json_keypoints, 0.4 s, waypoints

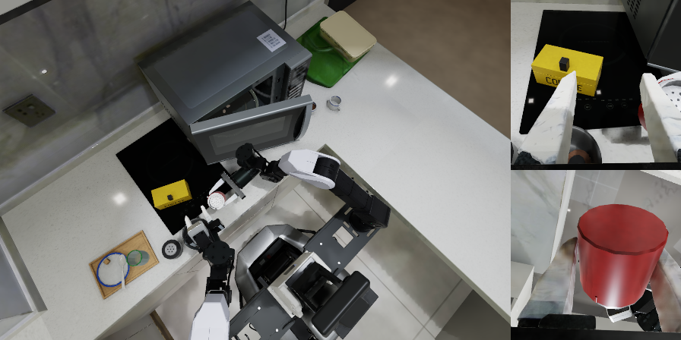R 391 38 114, 0 99 -17, -97 -4 -25, 56. L 380 118 177, 96 -17 -20, -16 -98 7, 50. Camera 164 69 926, 26 -23 -94, -66 -75 0
{"right": {"points": [390.9, -80.4, 134.3, 427.7, 39.5, 123.4, 353.9, 36.2, 104.5]}, "left": {"points": [263.8, 139.0, 201.4, 374.1, 84.2, 179.8, 385.2, 152.7, 175.1]}}

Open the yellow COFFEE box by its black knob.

{"right": {"points": [390.9, -80.4, 134.2, 408.2, 38.6, 118.4, 373.3, 37.1, 109.4]}, "left": {"points": [306.5, 167.4, 177.9, 416.0, 118.1, 150.9, 426.0, 171.5, 149.0]}}
